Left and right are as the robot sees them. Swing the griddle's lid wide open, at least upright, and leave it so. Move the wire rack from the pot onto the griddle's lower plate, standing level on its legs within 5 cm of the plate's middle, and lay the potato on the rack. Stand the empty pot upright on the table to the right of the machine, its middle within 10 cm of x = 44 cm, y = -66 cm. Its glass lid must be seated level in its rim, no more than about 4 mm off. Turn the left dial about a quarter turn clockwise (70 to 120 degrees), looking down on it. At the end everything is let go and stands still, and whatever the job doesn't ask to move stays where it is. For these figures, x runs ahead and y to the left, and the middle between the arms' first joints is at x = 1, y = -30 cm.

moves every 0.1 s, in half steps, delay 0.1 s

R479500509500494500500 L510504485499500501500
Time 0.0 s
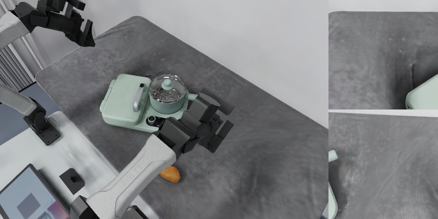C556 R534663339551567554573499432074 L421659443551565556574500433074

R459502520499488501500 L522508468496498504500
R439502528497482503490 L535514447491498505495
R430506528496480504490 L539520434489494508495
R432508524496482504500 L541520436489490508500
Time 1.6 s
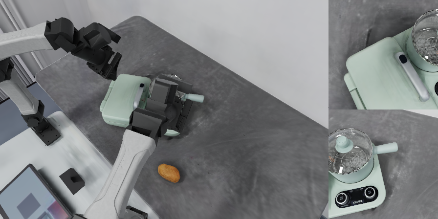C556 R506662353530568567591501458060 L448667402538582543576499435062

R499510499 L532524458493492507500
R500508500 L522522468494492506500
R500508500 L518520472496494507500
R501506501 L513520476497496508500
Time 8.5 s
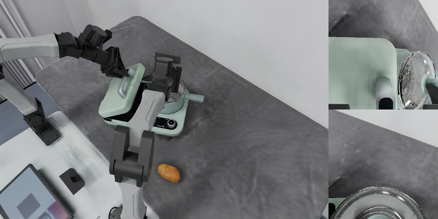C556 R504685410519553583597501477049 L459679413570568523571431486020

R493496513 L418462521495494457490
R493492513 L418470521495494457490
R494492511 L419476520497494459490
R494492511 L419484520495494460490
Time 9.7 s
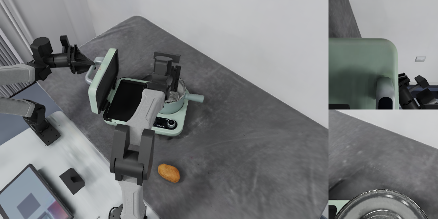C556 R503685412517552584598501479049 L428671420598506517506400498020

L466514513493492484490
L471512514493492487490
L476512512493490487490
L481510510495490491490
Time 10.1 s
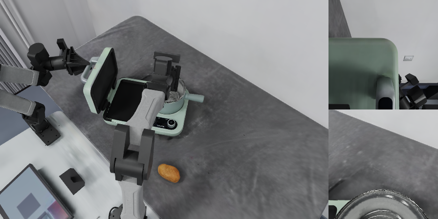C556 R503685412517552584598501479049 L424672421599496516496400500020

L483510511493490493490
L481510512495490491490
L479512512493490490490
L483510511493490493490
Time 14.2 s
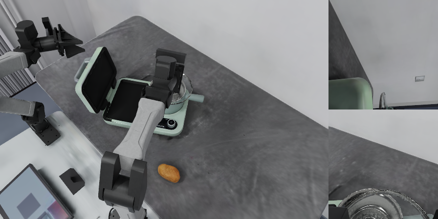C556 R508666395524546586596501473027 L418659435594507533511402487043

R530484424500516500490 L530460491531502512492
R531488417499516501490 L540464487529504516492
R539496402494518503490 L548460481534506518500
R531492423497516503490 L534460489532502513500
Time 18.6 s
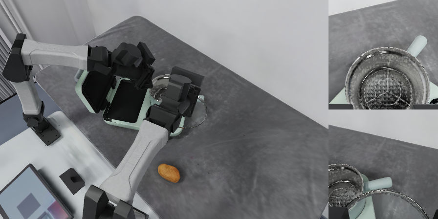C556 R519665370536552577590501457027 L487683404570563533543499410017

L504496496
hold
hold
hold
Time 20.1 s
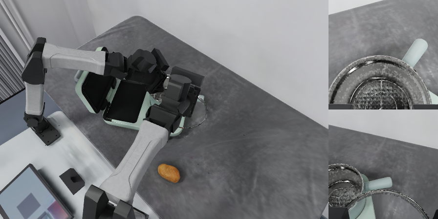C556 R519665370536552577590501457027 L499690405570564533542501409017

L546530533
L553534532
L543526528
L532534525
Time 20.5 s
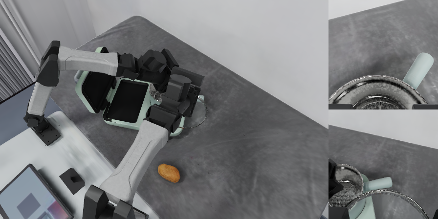C556 R519665370536552577590501457027 L508695409570563533542500409017

L526534525494502500500
L522522520
L511528517496500501500
L504530513497500503500
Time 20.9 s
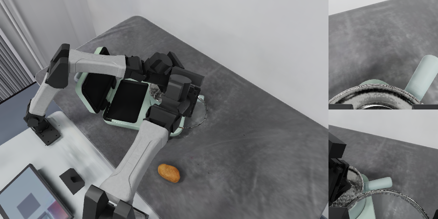C556 R519665370536552577590501457027 L512700411570564532542500409017

L503524511
L503526511497500503500
L503524511
L503524511497500503500
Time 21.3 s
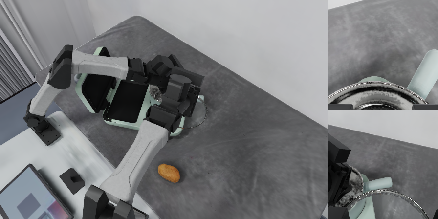C556 R519665370536552577590501457027 L512704411568566532542501409017

L500522511
L500522511
L500522511497500503500
L498526510
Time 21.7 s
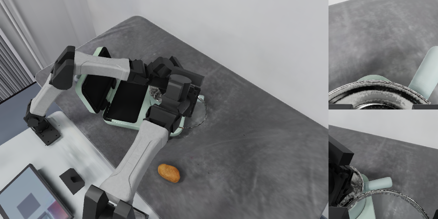C556 R519665370536552577590501457027 L512706412567567532542501409017

L497524511
L496518510
L497512511
L497510511
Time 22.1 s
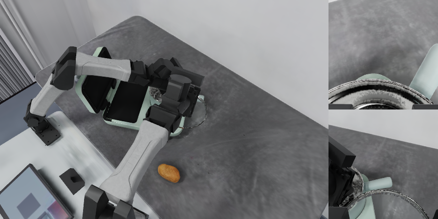C556 R519665370536552577590501457027 L512708412567567532542501409017

L496512510
L497512511
L496512510
L496512507
L496512501
L496512499
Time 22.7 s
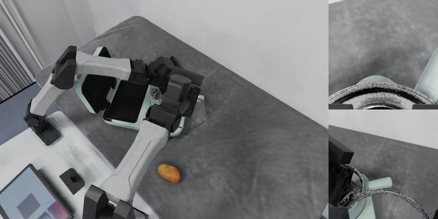C556 R519665370536552577590501457027 L512708413567567531542500409017

L496510496
L497508497
L497506497
hold
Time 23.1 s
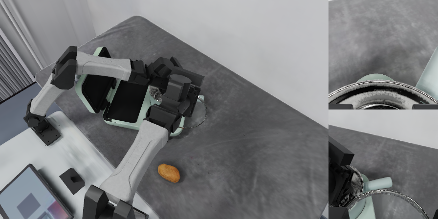C556 R519665370536552577590501457027 L512709413567568531542500409017

hold
hold
hold
L499500499499500501483
L499500499499500501483
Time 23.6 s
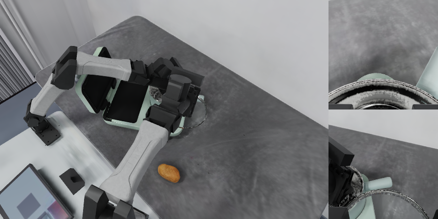C556 R519665370536552577590501457027 L512709413567568531542500409010

L500498500500500500495
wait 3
L500488500
L500478500500500497499
L503452500500500492499
L503430500502500487499
L503404500502500482499
L503376500505500476499
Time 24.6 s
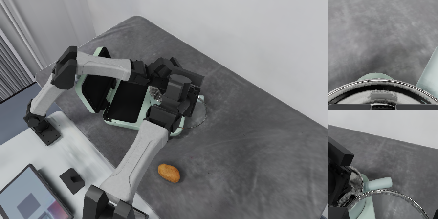C556 R519665370536552577590501457027 L511709413566568531542500409001

L503346500505500470499
L500328500506500466499
L496326499506500466499
L492330500506500466499
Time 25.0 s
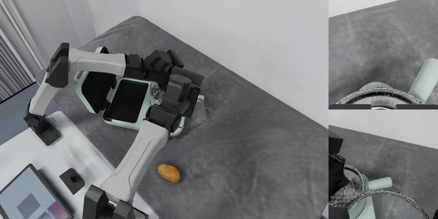C556 R519665370536552577590501457027 L512696413572562532542498409001

L492352500505500470499
L492368500505500473499
L494396500505500479499
L496416501503500483499
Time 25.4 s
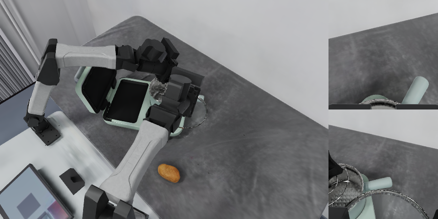C556 R519665370536552577590501457027 L511683413577555533541496409001

L496424501502500484499
L496426501502500484499
L499424501503500483499
L497424503503498483499
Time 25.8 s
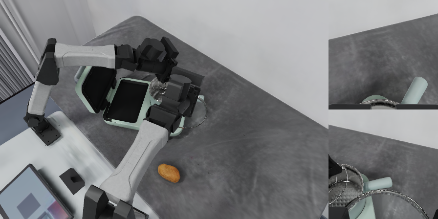C556 R519665370536552577590501457027 L511682413577555532541496409001

L497430503503498486499
L500446503503498489499
L503470503502498493499
L500496503
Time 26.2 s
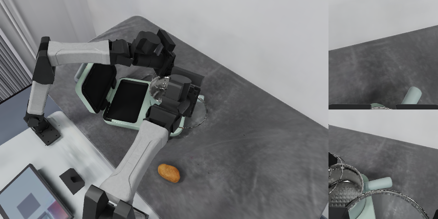C556 R519665370536552577590501457027 L511673413581549533541494409001

L501510501
L501512501
L501512501
L501512501
L501512501
L501512501
L501512501
L501510501
L501510501
L472504505499492504499
L442496509496482507499
L442494509496482507499
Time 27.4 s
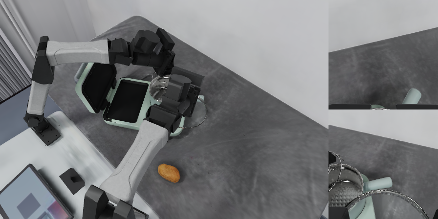C556 R519665370536552577590501457027 L509673413580550534542494409001

R495502515501498499490 L428480511496478501499
R492504532504496499490 L418476513496474499499
R489508546504494499490 L404484515496470501499
R488516537499494501490 L430486514497476500499
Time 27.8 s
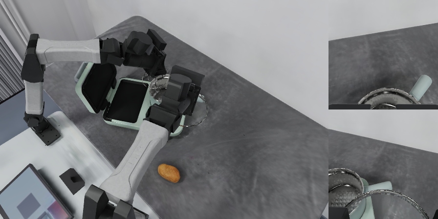C556 R520663372537549579590501457027 L499674414574553541551494414001

R482522553499492501490 L429500516496476501499
R479514573504490499490 L422514514494474503499
R474510591509488497490 L411524514493470504499
R477506572507490499490 L430512511496476501499
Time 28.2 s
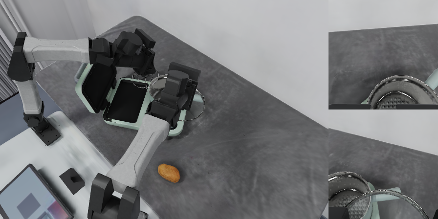C556 R517667381533548581592501462027 L488675415568556548561494421001

R482504570506492500490 L435518510494474500499
R481500579507492499490 L432532510494474500499
R475500596511490497490 L425546508493470501499
R476504573507492499490 L443534507494476500499
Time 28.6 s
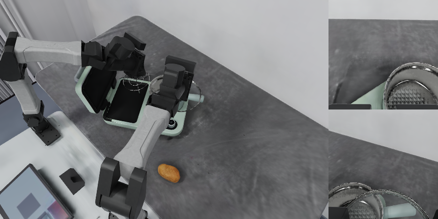C556 R515668392529544585594501467027 L478680416560558554570494429001

R477510572504492499490 L453538509496476499499
R479508579507492499490 L457548508496474499499
R477504594510488496490 L452564508496472501499
R476506570506490497490 L462550506496478501499
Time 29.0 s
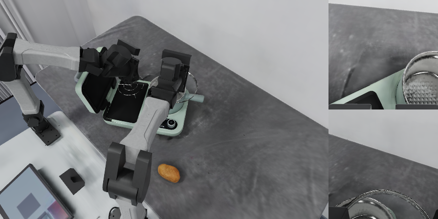C556 R512670404526541588596502471027 L471688417553561559578493438001

R476512550503492497490 L470552504496478501499
R477510539501492499490 L477554502496480501499
R477508539504492499490 L477564502496480504499
R480506531501494499490 L480560500496486507499
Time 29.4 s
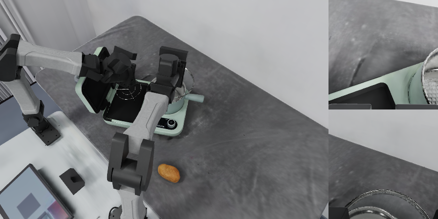C556 R510672410523539589597502474027 L467695418546562564584492446001

R480512522 L484560498497492511499
R478514518499494499490 L487556496498496513499
R477516517497494500490 L490554496498498513499
R480518514497494500490 L487546496498498513499
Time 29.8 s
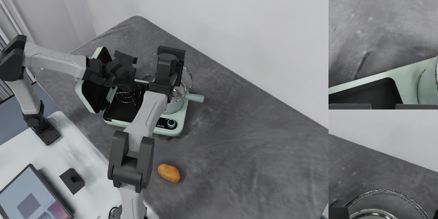C556 R508673412522539589597502475027 L466701419542564565586494450001

R481522512 L487542496497498511499
R481524512 L489538494498498510499
R480528511496494501490 L489540494497500511499
R480532508494494500490 L487540496497500511499
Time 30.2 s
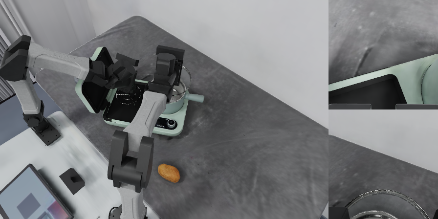C556 R507672413521538590597502476027 L465705419540565565587496451001

R481534507493496501490 L489540494497500511499
R484534507493496501490 L489540491497500511499
R484534507493496501490 L490536493498500510499
R486534505493496501490 L489528494498500507499
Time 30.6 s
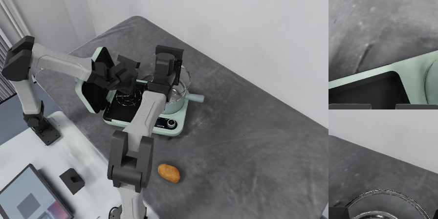C556 R507672413521538590597502477027 L465708419538567564587498451001

R486534505493496501490 L489524494498500507499
R487530504494496500490 L489522494498500507499
R491520503 L490522493498500507517
R496512499 L489522494498500507517
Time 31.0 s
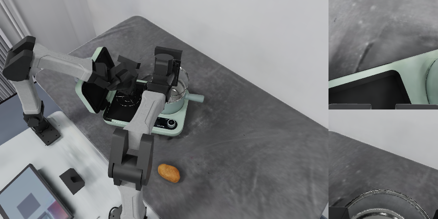C556 R505676414520540590597502478027 L465708419537567564587499451002

R499506499 L490520496500500506514
R500506497 L492516497
L496508499
hold
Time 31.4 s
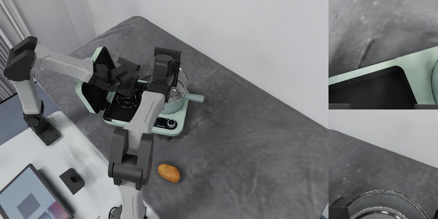C556 R505677414520540589598501478027 L464710419535568564587501451018

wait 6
R499498501
R497500500
R492504500499500501490
R487508498496498501490
R485512495
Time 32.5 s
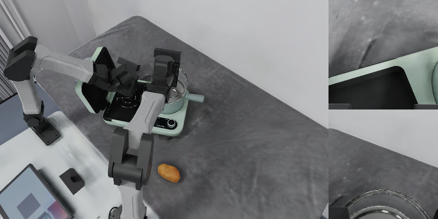C556 R505677414519540590598501479027 L464711419535568565587501451018

R485516495493498501490
R489522491491500503490
R492520491493500501490
R495522489491500503490
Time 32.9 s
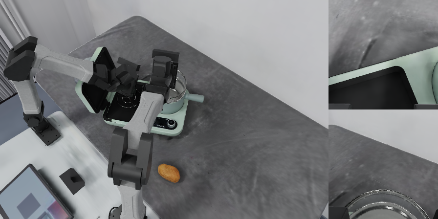C556 R503679413518542589598501480027 L464711419535568565587501451018

R495524489491500503490
R495516491493500501490
R496514493493500501490
R496516493493500501490
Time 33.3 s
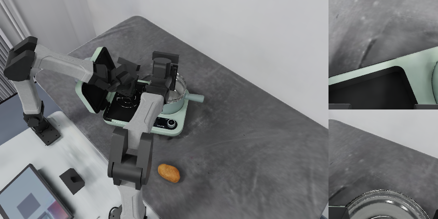C556 R503682412518545587598501480027 L464711419535568565587501451018

R494516494
R496518496
R496522496
R497520497
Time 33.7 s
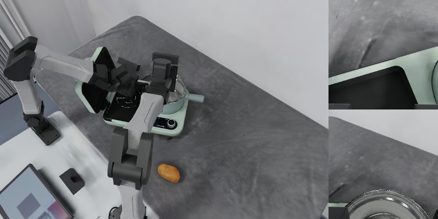C556 R503683411517546587598501480027 L464711419535568565587501451018

R497518497
R497516497
R497514497
R497514497
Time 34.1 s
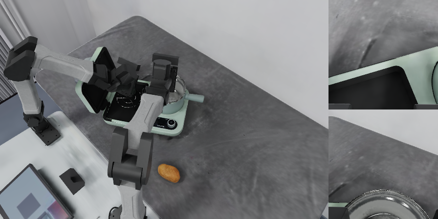C556 R502684411517546587598501480027 L464711419535568565587501451018

R497514497
R497514497
R497514497
R497514497
R497512497
R497512497
R497512497
R497512497
R497512497
R497512497
R499512499
R499510499
R499510499
R499510499
R499510499
R499508499
R501506499
R501504499
R501506499
R501504499
R501504499
R501504499
R501504499
R501504499
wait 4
R501496501503500500526
R501488504506500500526
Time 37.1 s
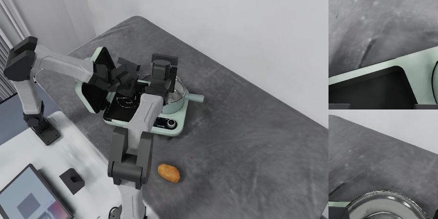C556 R502684411517547587598500480027 L464711419535568565587501451018

R501480507507500499524
R503458511513500499500
R503442509517500498500
R501428507520500498500
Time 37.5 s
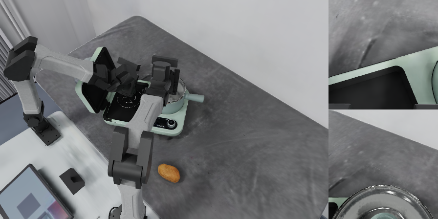C556 R502687410518549586598500480052 L464711419535568565587501451018

R500398500526500498500
R499368493531500495500
R502358487535504502500
R507350487538508508500
R516372488536514521500
